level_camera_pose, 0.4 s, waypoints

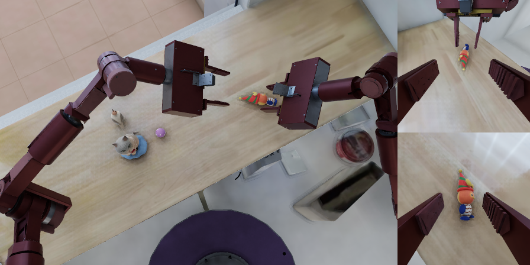R 186 993 288, -54 83 15, 27 0 96, 54. L 60 937 298, 82 57 0, -3 5 -100, 71. Camera 1044, 0 98 20, 100 0 0
R546748322446583515527500596054 L515734325582557500497505400071

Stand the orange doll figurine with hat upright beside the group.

R562738316467594510527499596054 L529741328569570482474501403071
